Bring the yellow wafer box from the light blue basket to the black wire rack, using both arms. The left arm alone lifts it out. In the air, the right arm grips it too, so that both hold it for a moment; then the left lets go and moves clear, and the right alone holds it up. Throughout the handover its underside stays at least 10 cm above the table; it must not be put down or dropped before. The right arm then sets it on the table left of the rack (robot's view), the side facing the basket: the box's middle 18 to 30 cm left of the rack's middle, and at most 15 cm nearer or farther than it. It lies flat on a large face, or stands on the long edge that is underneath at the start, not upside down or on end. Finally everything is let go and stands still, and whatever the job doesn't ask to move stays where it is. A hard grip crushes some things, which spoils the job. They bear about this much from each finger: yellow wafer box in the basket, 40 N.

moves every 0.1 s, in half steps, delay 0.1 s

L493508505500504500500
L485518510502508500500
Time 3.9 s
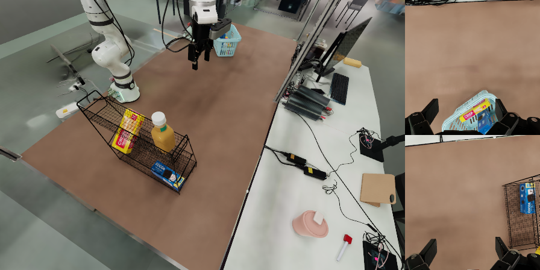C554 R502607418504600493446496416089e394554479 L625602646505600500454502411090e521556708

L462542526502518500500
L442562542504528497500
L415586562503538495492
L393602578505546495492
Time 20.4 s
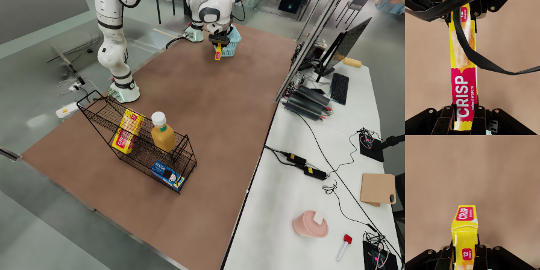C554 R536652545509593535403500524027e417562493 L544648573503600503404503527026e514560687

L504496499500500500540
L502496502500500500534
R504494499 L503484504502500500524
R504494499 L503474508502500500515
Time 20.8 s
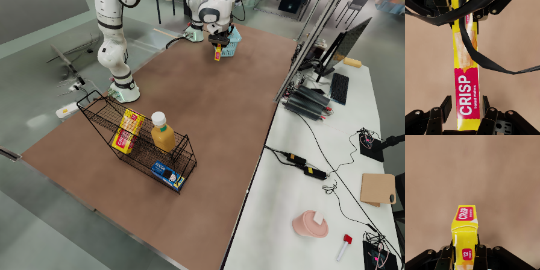C554 R536652545509593535403500524027e417562493 L544646572504600501404503528066e514560687

R500496486500500500490 L504440515502500500505
R494500475500496500490 L504410526
R482506436500484500490 L513390559
R469512406500474500490 L521382584505498503500
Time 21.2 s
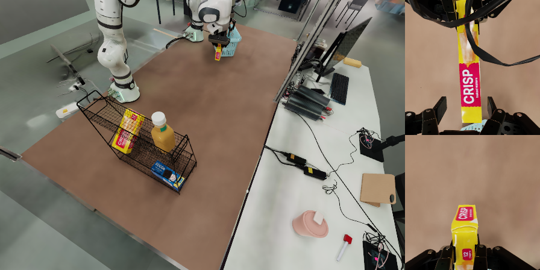C554 R536652542509593535402501522027e416562492 L546636573505600500404505528069e512559690

R452518366500464502490 L532402610507498503500
R440518341500458502490 L539426628507498503500
R432518331500454502490 L536454622507498503500
R430518329500452502490 L528474613507498503500
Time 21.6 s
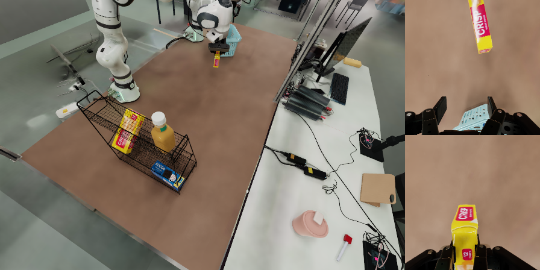C554 R530655519503594534400502503027e413560488 L552621587505600500404505528069e508555699

R429518335500450502490 L514490589507498503500
R432520339500450502490 L505500568505498503500
R431522337498448500490 L497506547505498503500
R433522332498448500490 L493510533505498503500
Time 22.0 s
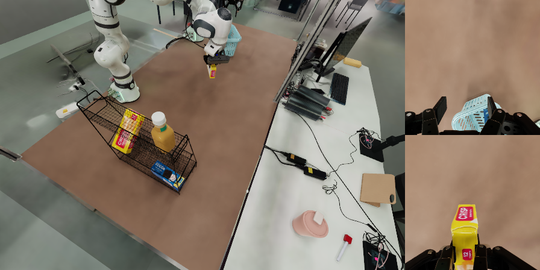C554 R521658493495594535402503479027e410559483 L555618596505600500404505528069e504553705

R432524329496448503490 L494512525505498503500
R434524326494448503490 L495512521
R436524326494448503490 L497512519
R440526325494446503490 L497510517
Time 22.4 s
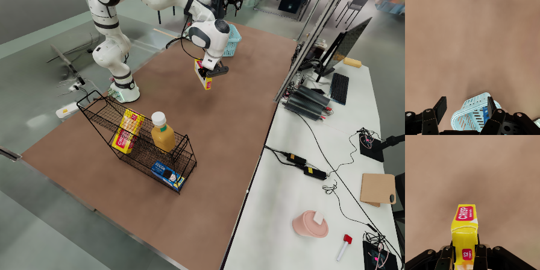C554 R511661466489594531410504456027e409559478 L554618597505600501404504528069e503552706

R444530325495446505490 L496508515
R447532322497446507490 L498504512
R451532319497446507490 L497500509
R455532317497448507490 L497498505
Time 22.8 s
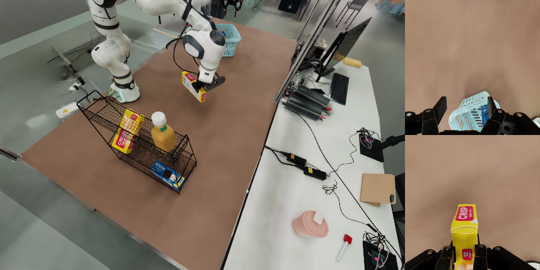C554 R501665440483595526425504434027e410560472 L554619599504600502404503527069e503552706

R457540320495450507490
R460546326495450507490
R465566344497454507490
R471582357497458507490
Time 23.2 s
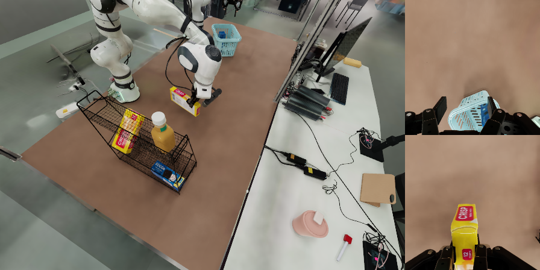C554 R492670415478596520442503419027e414564466 L554619599504600502404503527069e502552707

R484608389497468507490
R497628417495476505490
R508636448495484505490
R511636466495490505490
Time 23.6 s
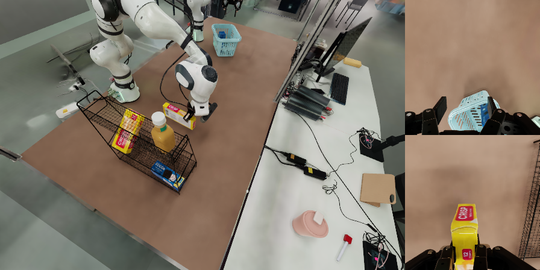C554 R489685403475595517452503413027e419569459 L554619599504600502404503527069e502552707

R510616476495492505490
R507598481494494503490
R505576483496494503490
R506562487496494503490
